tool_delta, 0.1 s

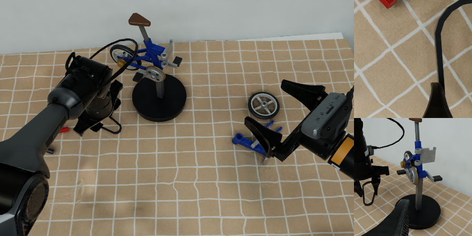R 164 527 318, -70 15 70, 70 -3 71, 99. L -178 723 399, -11 98 16, 56 -7 83, 40. Camera 776, 0 88 48, 100 0 0

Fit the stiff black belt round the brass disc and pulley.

R500500500500500500501 L500499497499500499460
